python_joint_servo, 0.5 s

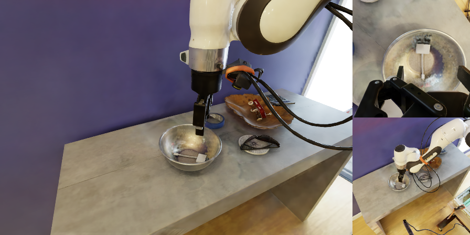R joints 32 36 16 -98 -14 133 14, 462 488 141, -1 0 -100, -67 74 0, 88. Camera 145 751 425, 74 -41 -53, -50 -87 -2
arm.servo_j([0.565, 0.630, 0.277, -1.715, -0.238, 2.321, 0.247])
arm.gripper.move(0.088)

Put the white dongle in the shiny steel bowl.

finish()
